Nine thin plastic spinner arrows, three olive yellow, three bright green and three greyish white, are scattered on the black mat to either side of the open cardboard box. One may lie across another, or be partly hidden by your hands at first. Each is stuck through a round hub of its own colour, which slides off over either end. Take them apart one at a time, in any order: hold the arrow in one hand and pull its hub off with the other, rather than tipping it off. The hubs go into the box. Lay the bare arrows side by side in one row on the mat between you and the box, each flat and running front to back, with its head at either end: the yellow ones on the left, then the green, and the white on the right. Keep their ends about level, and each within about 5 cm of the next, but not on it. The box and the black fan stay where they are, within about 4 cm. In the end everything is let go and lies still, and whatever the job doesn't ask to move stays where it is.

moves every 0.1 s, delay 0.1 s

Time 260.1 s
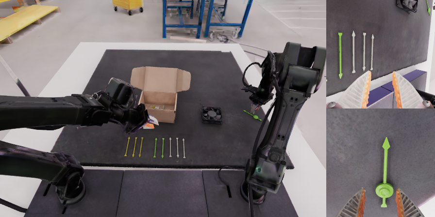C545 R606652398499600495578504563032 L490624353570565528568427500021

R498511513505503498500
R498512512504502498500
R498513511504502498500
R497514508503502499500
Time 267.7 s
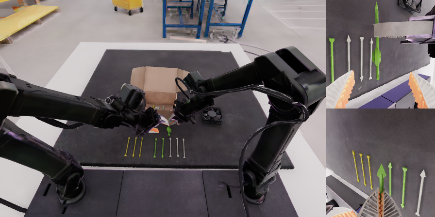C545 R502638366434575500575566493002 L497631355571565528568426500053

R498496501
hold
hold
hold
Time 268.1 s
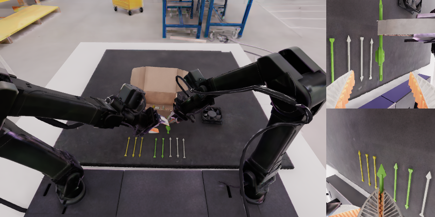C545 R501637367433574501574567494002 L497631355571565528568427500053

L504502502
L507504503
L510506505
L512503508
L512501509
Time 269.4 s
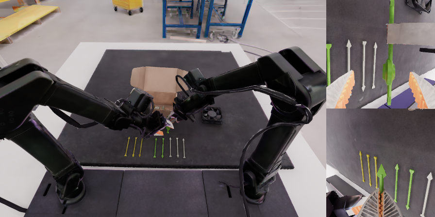C545 R501636367432574501573568494002 L501638358569567527569428501053

R501502499 L504495504
R501502499 L503495504
L503496503
L502496503
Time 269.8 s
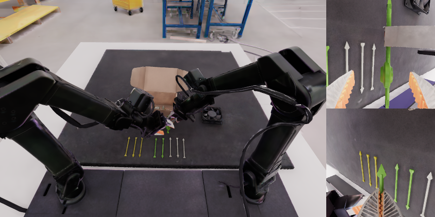C545 R501636367432574501574568494002 L502638358570566527569427501053

L502497502
L501498502
hold
hold
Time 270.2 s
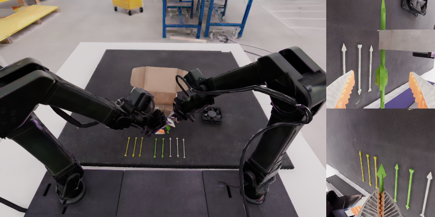C545 R501636367432574501574567494002 L502637359570565528568427500053

hold
hold
L499501500500500500460
L499501500500500500460
L499501500500500500467
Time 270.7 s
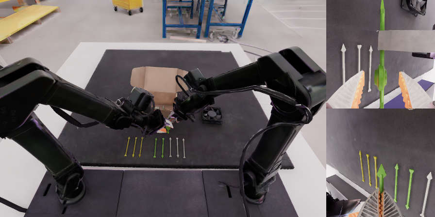C545 R501636367432574501574567494002 L503637359570565528568427500024

L499501499500500500486
L499501499500500500491
L499501499500500500491
L499501498500500500491
L499502498
L498502490
L498502482
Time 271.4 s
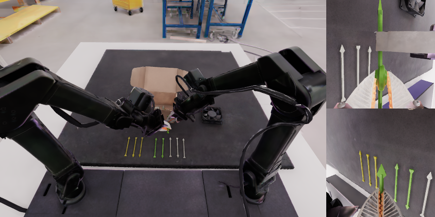C545 R501636367432574501574567494002 L503636359571565528568426500010

L497501468
L496501458
L493498455499500501491
R499499502 L489498458498499503491
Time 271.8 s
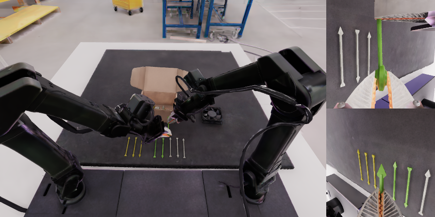C545 R501637366433574500574567494002 L503636350571565529568427498010

R499499503 L476492473498498507491
R499499503 L461492488498497512491
R499499503 L456497507498497518491
R499499502 L459501519498498523491
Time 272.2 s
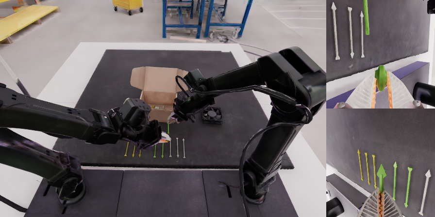C545 R501636366433574500574567494002 L500630342571564529568426496010

L473504529499501524491
L484506531499504522491
L490511531498505521491
L493510532498506520491
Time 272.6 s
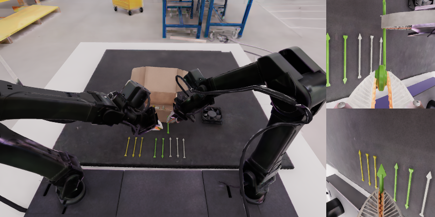C545 R501636367433574501574567495002 L494628354557575533580439499010

R501505495501501497499 L496506532499506518491
R501509490502502494499 L497504533499506517491
R502517482503504489499 L495504533499505517491
R503520477505505485499 L494505534499504518491
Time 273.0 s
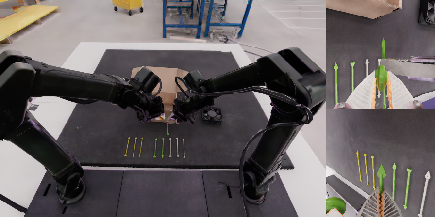C545 R501639365435576501576565494002 L497629368548582532587451497010

R502517479507506483499 L492505535499504519491
R501514484509506482499 L491506535499503519491
R498512490509507480499 L489506535498503519491
R496512493508507479499 L488507534498503520491
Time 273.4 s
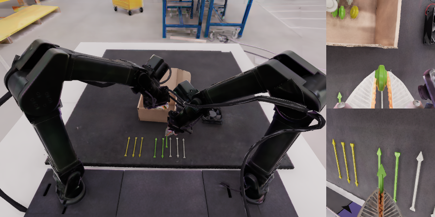C545 R499645356448585504585552496002 L500628382538586533592462494010

R492509498507507478499 L488507534498503520491
R488508502505506476499 L490506533498503520491
R487506505503506475499 L487512532497503521491
R489506505501506473499 L485517531496502522491
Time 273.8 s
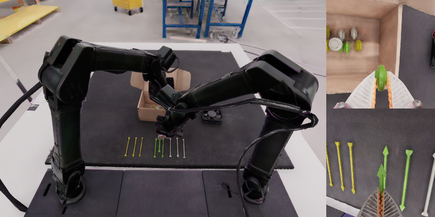C545 R492647354462592510592538499002 L502627397528589536596473491010

R491507503500505472499 L482530524494502523491
R493508500500504471499 L481538518493502524491
R499513497499504472499 L480543507493502521491
R506516496499504474499 L479541500493501517491
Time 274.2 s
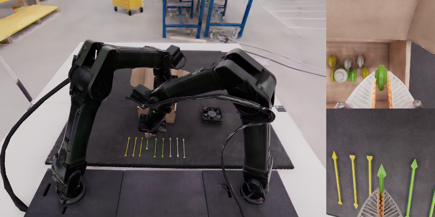C545 R480648357479597512598521498002 L503634408515592536599488490010

R512516496499503477499 L480535495494501513491
R517511496500503481499 L483523495495500510491
R517509496500502485499 L484522494495500509491
R516509496501502488499 L485523494496500508491
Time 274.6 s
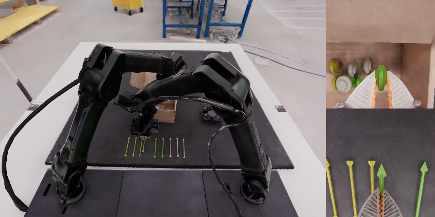C545 R478653357493599511600508496002 L502642409508594534599495490010

R514510497501501490499 L486525494496500507491
R513510497501501491499 L486525494496501506491
R512510497501500491499 L487525494496501506491
R512510497501500492499 L488524494496501506491
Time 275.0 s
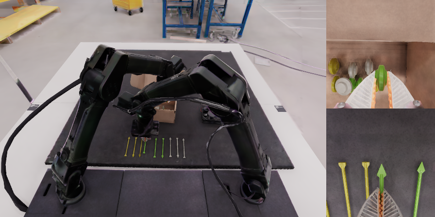C545 R478655357496599510600505495002 L501645409507594534599497490010

R511511497501500492499 L488524495496500506491
R510510498502500493499 L488524494496500506491
R510509498502500493499 L487521494496500506491
R510508498502500493499 L487518493496500506491
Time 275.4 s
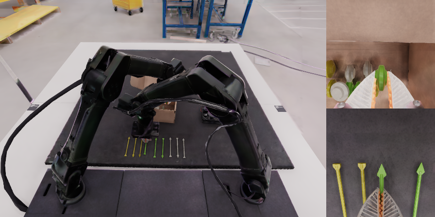C545 R479656357497599510600503495002 L501648409506594534599497490010

R510507498502500493499 L487515494496500505491
R510506498502500493499 L487514494496500506491
R510506498502500493499 L487514493496500506491
R510506498502500494499 L487514493496500506491
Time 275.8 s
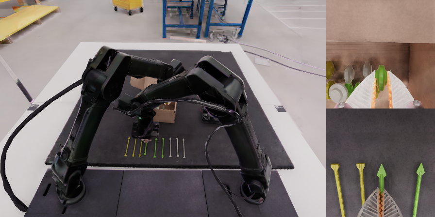C545 R479657357498599510600503495002 L501649409506594534599497490010

R508505499501501495499 L487513493496501505491
R508503499501501496499 L490510494496500504491
R507502499500501497499 L493505496497500503491
R506501498 L496501497
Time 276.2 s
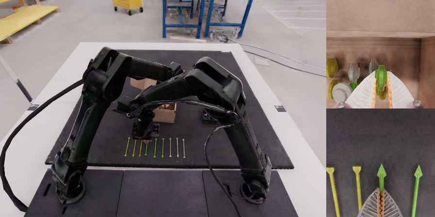C545 R480658357500599512600500495002 L499652408504595532599500490010

R505501497 L498499498
R505501496 L499498499
R504501497 L500498499
R503500497 L501497500
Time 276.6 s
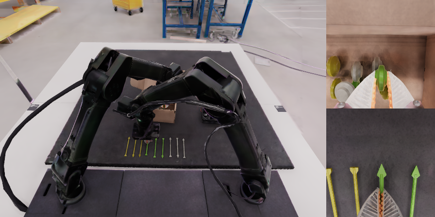C545 R481658357502599512600499495002 L498653408502595531599501490010

R501499498 L501497501
L502497502
L502497502
L502497502
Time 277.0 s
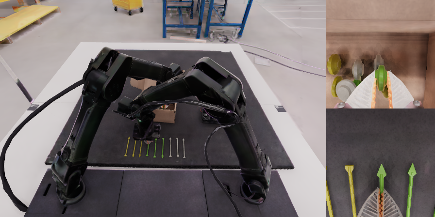C545 R481658356503599512600498495002 L498653407502595530599501490010

L502497502
L502498502
L502498502
hold
hold
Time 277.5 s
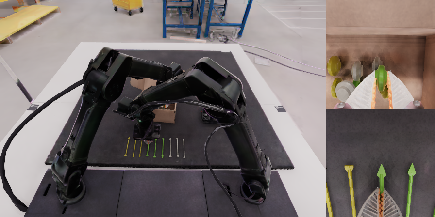C545 R481658356503599512600498495002 L498652408502595531599501490010

R499499500500500500519 L500500500500500500514
R499499500500500500519 L500500500500500500513
R499499500500500500513 L500500500500500500510
hold
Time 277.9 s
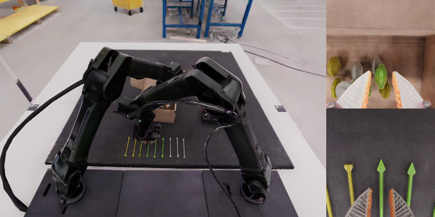C545 R481658356503599511600498495019 L498652408502595531599501490021

R499491501 L500489500
R499482501 L500478500
R504473502500500502500 L500461499
R507463505501500504500 L499448498
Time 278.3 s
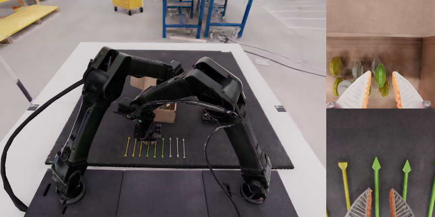C545 R483658355505599510600495495019 L499649408502595531599501490021

R513461507502500507500 L493442493
R520465507503499508500 L487439488499500498500
R520478506501499506500 L486451487
R520484508501498506500 L479461483499499496500
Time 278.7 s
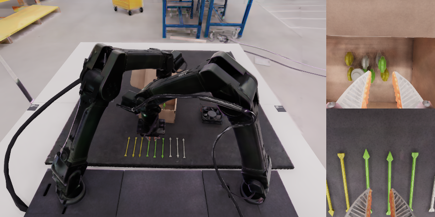C545 R487649355503599512600498494019 L498638408501595530600502490021

R519485509502498508500 L474473478498500494500
R522482509502498509500 L468483470497500493500
R520478513504498512500 L469487471497500491500
R517478514505497513500 L474488474499501490500
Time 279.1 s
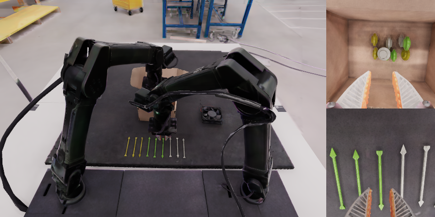C545 R498647355503600509600498493019 L486632401500597526600502493021

R518480513505497513500 L478488477500501488500
R518481513505496513500 L479489477501502488500
R518481513505496513500 L479490478501502487500
R517481514505496513500 L479490478501502487500
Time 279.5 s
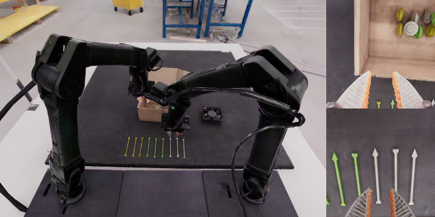C545 R509643356497599510600504491019 L473632391505598521600496496021

R517481514505496512500 L479491478501502487500
R518481513506496512500 L479492477501502488500
R519481512506496512500 L479493476501502488500
R519481512506495512500 L479493476501503488500
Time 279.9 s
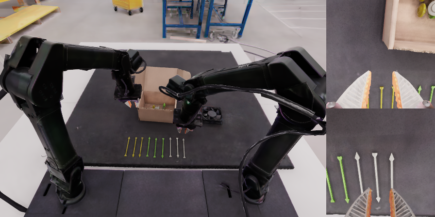C545 R517640357492599511599509490019 L464631384510598519600490498021

R519481512506495512500 L479494476501503488500
R520483511506495511500 L479494475501503488500
R521483509505495510500 L479495474500504488500
R512486507505495508500 L490495482501505490500
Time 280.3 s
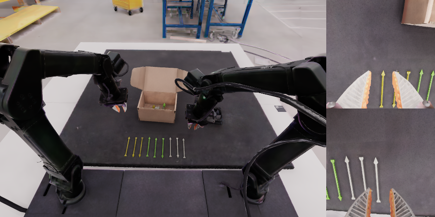C545 R526636360484598513598517490019 L453631377516597517599484501021

R511487506505494508500 L492496481500505491500
R512489503503494507500 L493498479500505491500
R514489503503495507500 L489500476499504491500
R509490503503496506500 L494498481499503493500
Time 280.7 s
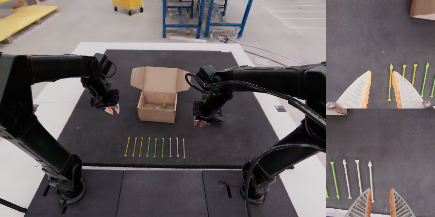C545 R532634361480597515597522491019 L447630374521596518598479500021

R506491501503495506500 L498498482499504493500
R505492501503495505500 L500499482499504493500
R507491502504496505500 L497499481498503493500
R506491502504497505500 L498499482499503494500
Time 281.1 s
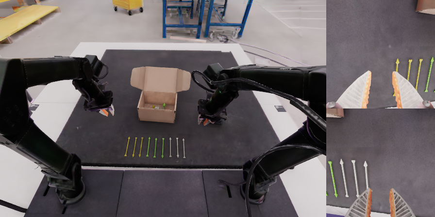C545 R535633362478596515597524491019 L443630371523596518597476500021

R505491502504497505500 L500499483499504494500
R504492502503497505500 L501500482498504494500
R504492502503496505500 L501499483498503494500
R504492502504496505500 L502500483498503494500
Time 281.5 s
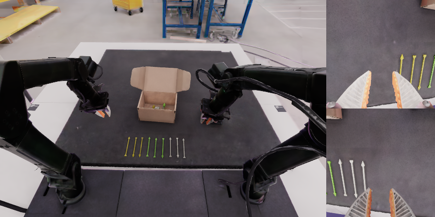C545 R537632362476596515596525491019 L440630370525595517597475500021

R502492503504497504500 L504500484499503494500
R499492503504497504500 L506499486499503494500
R498493502504497504500 L507499488500503494500
R498493503504497504500 L508499489500502495500
